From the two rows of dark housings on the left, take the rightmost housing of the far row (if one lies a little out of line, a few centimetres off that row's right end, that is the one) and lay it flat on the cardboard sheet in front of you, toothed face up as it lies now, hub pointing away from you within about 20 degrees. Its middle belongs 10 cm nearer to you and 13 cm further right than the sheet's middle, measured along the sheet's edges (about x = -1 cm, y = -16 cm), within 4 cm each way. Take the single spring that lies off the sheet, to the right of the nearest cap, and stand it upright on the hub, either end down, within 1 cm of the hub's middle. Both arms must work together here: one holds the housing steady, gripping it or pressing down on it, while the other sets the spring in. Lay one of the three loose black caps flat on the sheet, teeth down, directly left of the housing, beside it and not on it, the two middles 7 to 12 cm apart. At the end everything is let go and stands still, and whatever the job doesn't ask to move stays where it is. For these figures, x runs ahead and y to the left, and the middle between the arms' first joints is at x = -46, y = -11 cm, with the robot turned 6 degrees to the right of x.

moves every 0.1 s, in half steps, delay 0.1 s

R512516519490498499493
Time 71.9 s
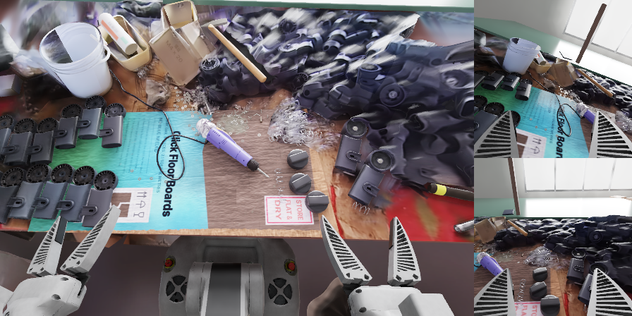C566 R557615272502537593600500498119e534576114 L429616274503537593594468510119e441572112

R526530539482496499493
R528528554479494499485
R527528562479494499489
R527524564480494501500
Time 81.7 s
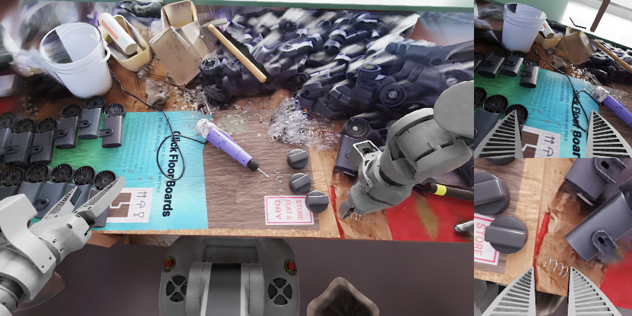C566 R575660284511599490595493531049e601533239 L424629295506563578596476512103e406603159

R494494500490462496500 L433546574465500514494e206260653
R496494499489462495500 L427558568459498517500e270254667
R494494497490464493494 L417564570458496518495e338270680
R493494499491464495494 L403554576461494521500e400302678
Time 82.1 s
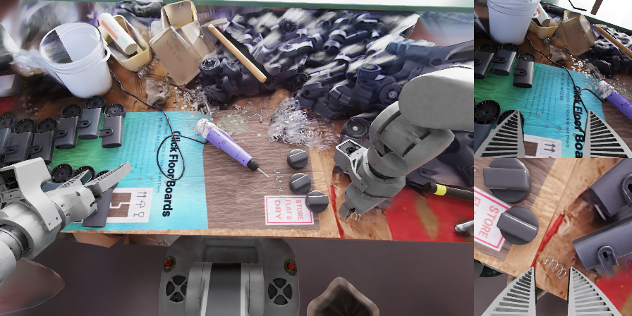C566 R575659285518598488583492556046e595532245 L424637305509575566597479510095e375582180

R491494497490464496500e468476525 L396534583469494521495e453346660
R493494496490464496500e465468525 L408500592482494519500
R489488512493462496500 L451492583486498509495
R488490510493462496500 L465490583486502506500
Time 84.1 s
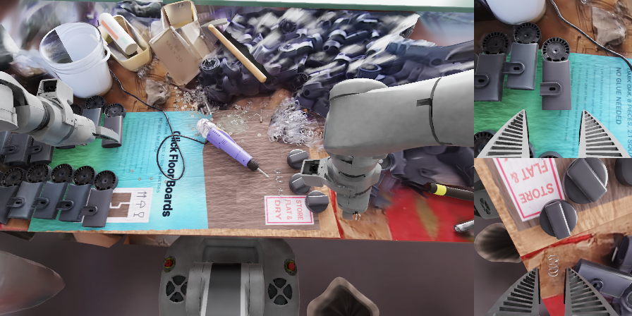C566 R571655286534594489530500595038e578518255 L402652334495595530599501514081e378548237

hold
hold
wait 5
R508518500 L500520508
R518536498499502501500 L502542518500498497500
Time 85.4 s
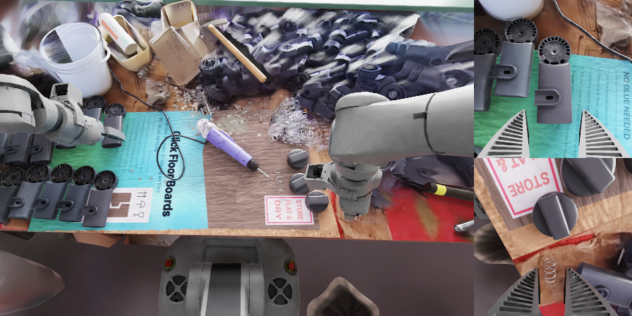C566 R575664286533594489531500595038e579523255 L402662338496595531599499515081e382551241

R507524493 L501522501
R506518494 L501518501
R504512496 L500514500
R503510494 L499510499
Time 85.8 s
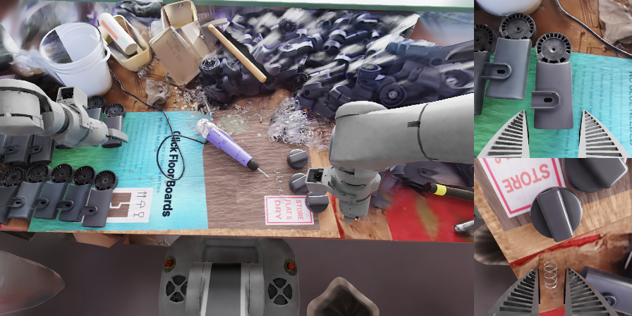C566 R576667286533594489531500595038e580526255 L403665339496595531599499515081e384552242

R501506496500500500495 L499506499499500501495e502492504
R501504496500500500495 L499504499499500501495e502492504
R500504494500500500490 L500492506501500499490
R500504494500502500490 L500496503501500499490
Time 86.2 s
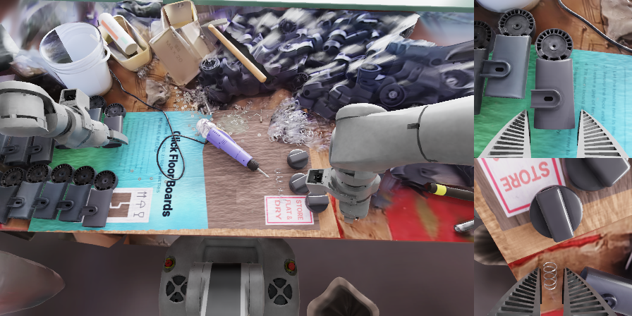C566 R577667286533594490530499595028e580526255 L403666339496595530599500514072e385552243

R500502494499502501490 L499498501500500500490
R498500496499502501490 L500504497500500500490
R500500500500500500490 L500502497500500500490
R500500503500500500493 L500502497500500500490
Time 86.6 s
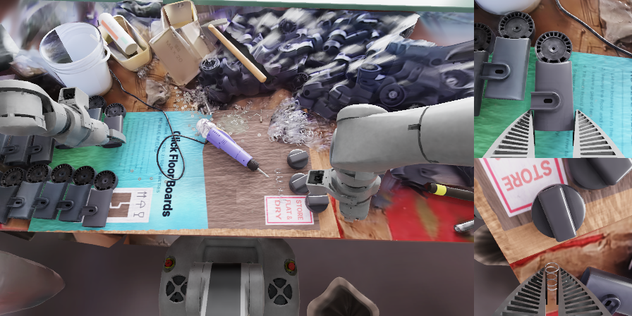C566 R577668285533594489531500595014e580526255 L403666339496595531599500515060e384551243

R499500501500500500493 L499502499500500500490
R500500500500500500495 L499502499500500500495
R499500499500500500495 L499502499500500500495
R500488500500500500505 L499488499500500500495
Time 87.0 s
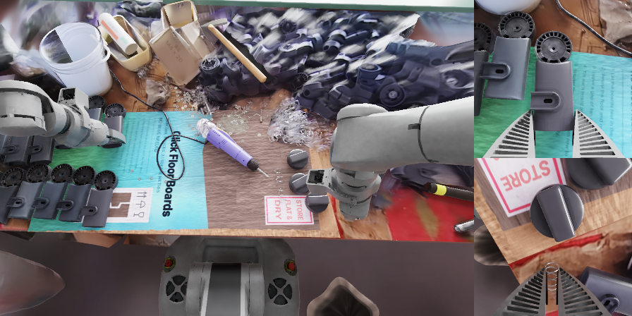C566 R577668285533594489531500595014e580526255 L403666339496595531599499515060e384551243

R500474500 L499476499500500500505
R501446501 L500446500
R504426501 L502422504
R504448504e515472487 L499444507
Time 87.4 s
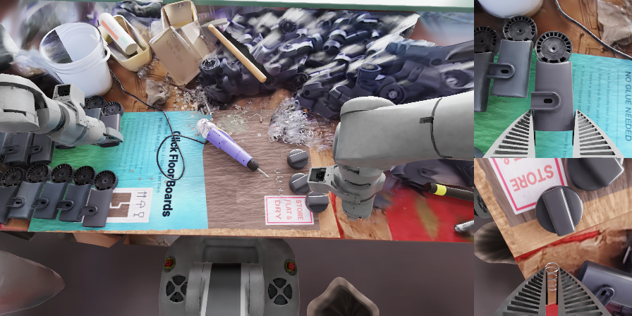C566 R576659285532594489531501595014e581522254 L403658338496595530599499515060e383549242

R503478506e513494493 L497476506
R503496500 L501492501
L501494501
L501494501
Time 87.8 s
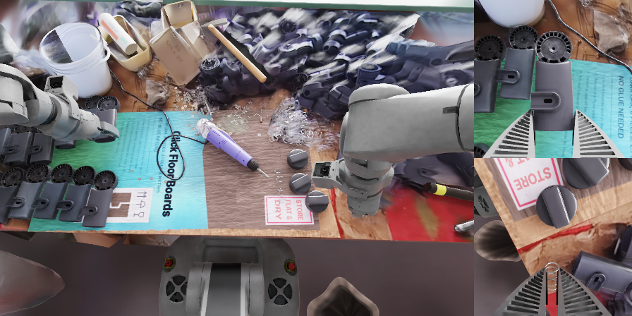C566 R577656285533594489531500595014e583519252 L402656339496595530599500515060e382548241

L501494501
L501494501
hold
hold
hold
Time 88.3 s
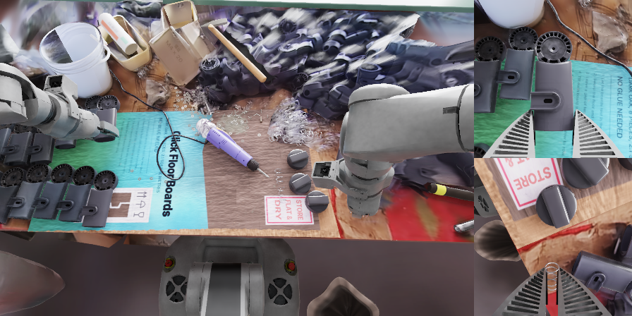C566 R577656285533594489531500595014e584518251 L403655339496595531599500515060e381547241

hold
R487490505502500510500 L519484488
R475480509506498520500 L539470476
R469474515509500525500 L547470470501502501500
R466472515509500525500 L550472465
R468472516509500525500 L550474465e489450495
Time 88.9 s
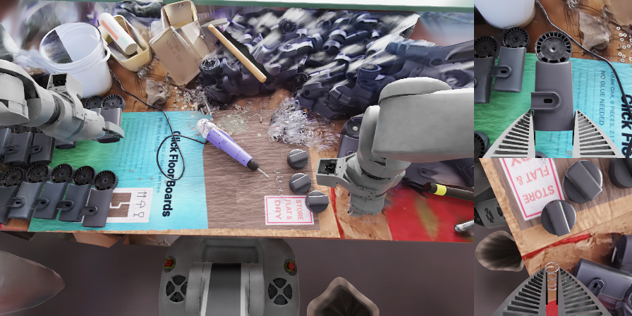C566 R571653286518598493530501595014e591515245 L413650332496595530599500513060e379545239

R465476516508500527500 L549470475
R462480517509500528500 L552464486507500498500
R462480517511500527500e550510451 L556470484506502500500
R461484515509500525500e547520451 L557484474e507450510
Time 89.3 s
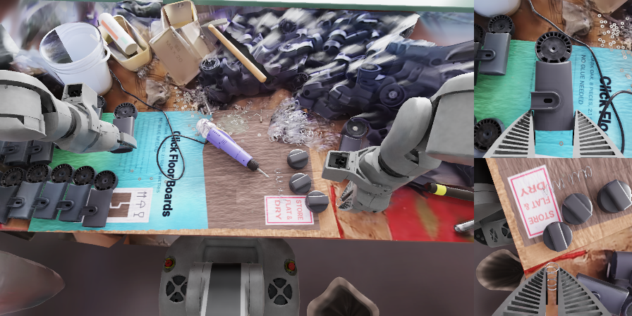C566 R565649289501600499529501596014e600514237 L423648323496596529599501511060e378536239

R458490515508502527500 L560478483506500500500
R458492515508500527500 L563480483507502498500
R459494517508500527500 L566486477
R457496517509500528500 L566490471
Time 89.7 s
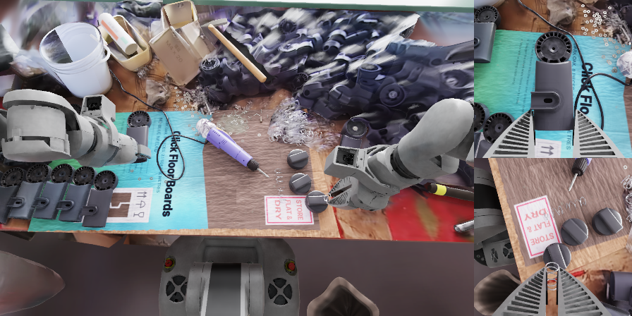C566 R556648291483598504528501596014e607519228 L435648316496595530599500511060e381529242

R461498515508500527500e529542458 L566486477
R459496514508500527500e527546460 L566488477504502498500
R459500511508502527500 L567492473
R459500511508502527500 L564496470503502500500e543464530
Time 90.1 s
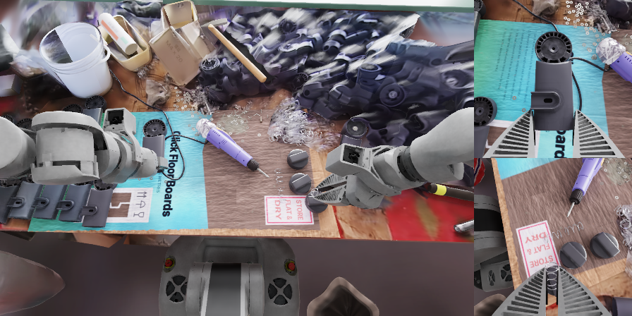C566 R548647294465593509528501596014e612526221 L448647309497595531599500510060e387523247

R459500514508500527500 L566494471
R461500512508500527500 L571490474504504498500
R461500512506500525500 L566498466
R461502510506498525500 L563500463e562472531
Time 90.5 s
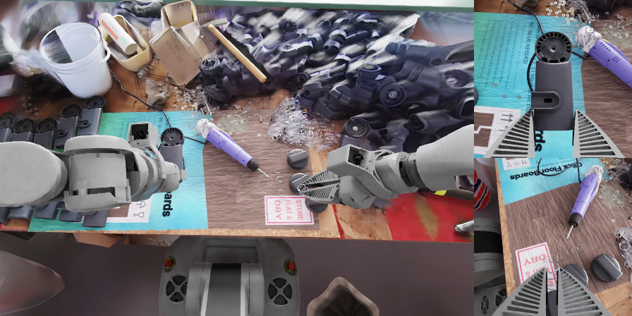C566 R540647297449585514527500596014e614533217 L460647302498595532600500509060e396518252

R461506510508498527500 L564500464503502500500e567472531
R462508508506500525500 L568496468
R463510507505500527500 L567500467503504500500
R461510510506500528500 L564504462e574486524
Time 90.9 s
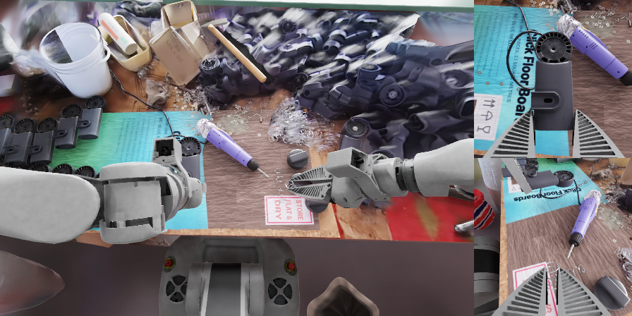C566 R532647300434573518526500597014e614539217 L473646295498594533600500508060e408515257

R460514504506500525500 L563506457e577486521
R462518502506500525500 L564512464503504500500
R462520505505500527500 L564524464
R463522504503500525500 L557532460
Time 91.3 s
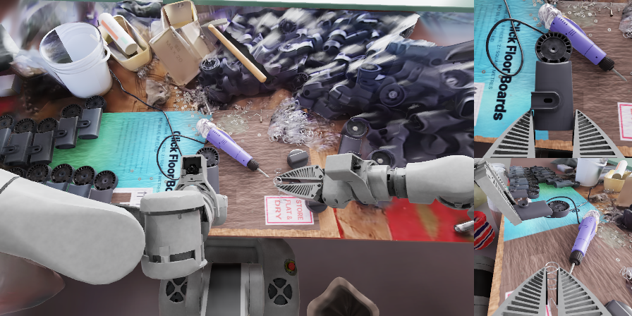C566 R525649302422559522526499597014e612548219 L485649287498594533600500506060e421515261

R465524500505500524500 L543544472e575516511
R467522499505500521500 L529550481e567516508
R473520496502498518500 L525544491
R477514498502498516500 L521538490
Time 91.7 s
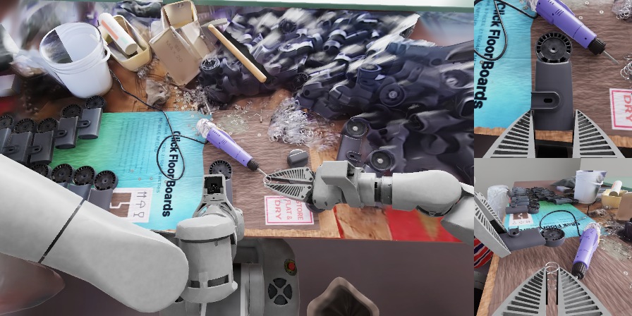C566 R519652303414546523525499597014e608558223 L491657283498594533600500506060e433518263

R484512499502500510500 L514530491
R486508500502500507500 L513524495e525508499
R487504505503500508500 L511522500e525506499
R490502505503502508500 L510516501
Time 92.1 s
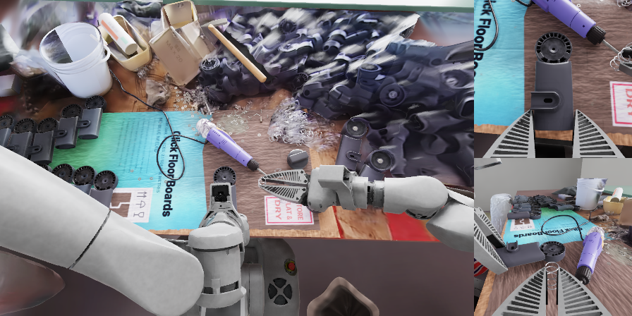C566 R516654303411540523525499597014e605564224 L493662281498594533600500506060e438522264

R492504500500502506500 L507514501
R493502504500500506500 L506514497
R493498504 L507514498
R493502502502500504500 L506514500
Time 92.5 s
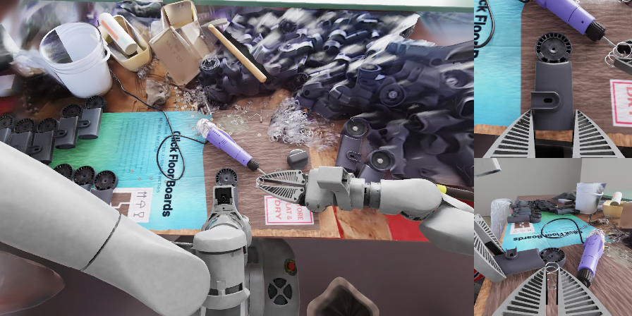C566 R515655303410537523525500597014e604567224 L494664280498594533600501506060e440523264

R493500504 L506514500
R494500506502502504500 L507510501
R497496506 L506506503
R497496503 L504502504
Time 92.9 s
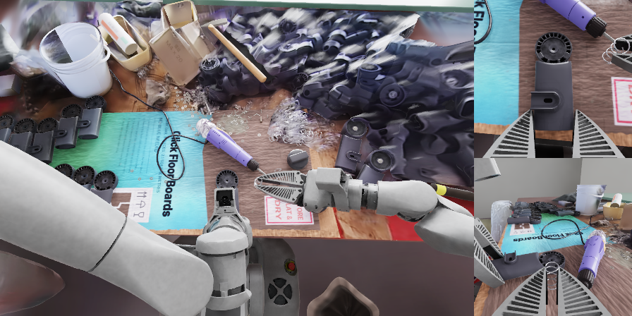C566 R514656303409535523525500597014e603569225 L494666280497594533600501506060e441525264

R499496504 L504502504
R500496506 L504502504
R500496506 L503502503
hold
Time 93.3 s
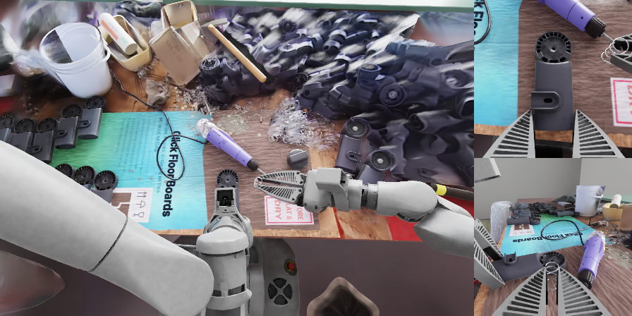C566 R514655304409535524525500597014e602569225 L495666280498594533600500506060e441525264

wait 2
R473500508
R445500514503500500500
R432502513
R439502509
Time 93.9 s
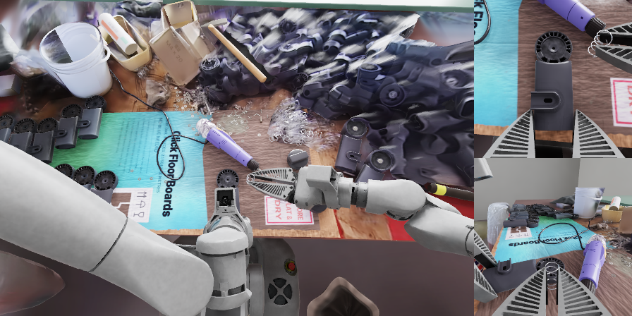C566 R506655307409534525526498596014e600570227 L495666280498594533600500506060e441525264

R449504507
R459502505
R468502505
R480500503e497506500
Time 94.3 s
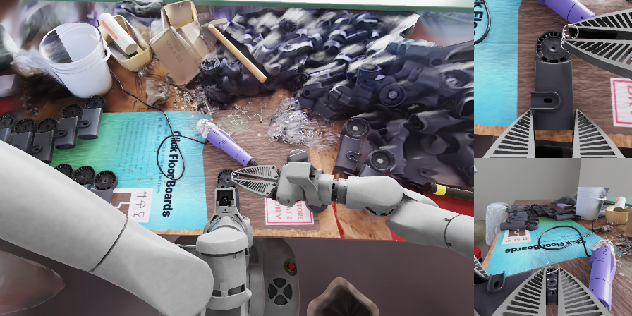C566 R497655308409534525526499597014e598571230 L495666280498594533600500506060e441525264

R487506502e494512497
R494522494500500497500
R493522496
R491514497
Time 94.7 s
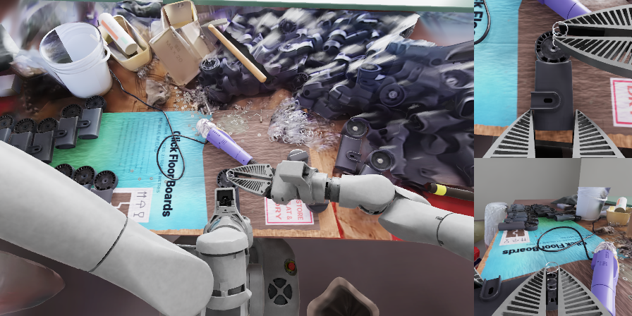C566 R495657309409534525526498597014e596572231 L495666280498594533600500506060e441525264

R493512499
R493510499
R492510500
R493508502
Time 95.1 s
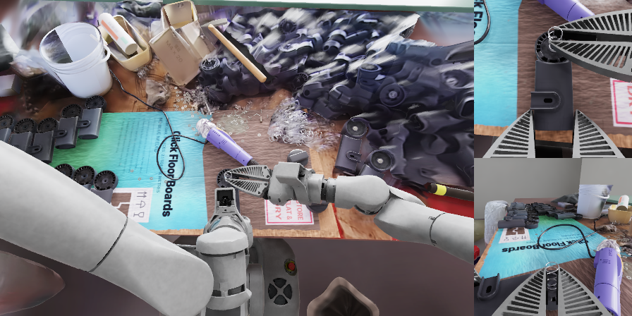C566 R494659309410535525526498597014e595574231 L495666280498594533600500506060e441525264

R497504500
hold
hold
hold
R500502500500500500514
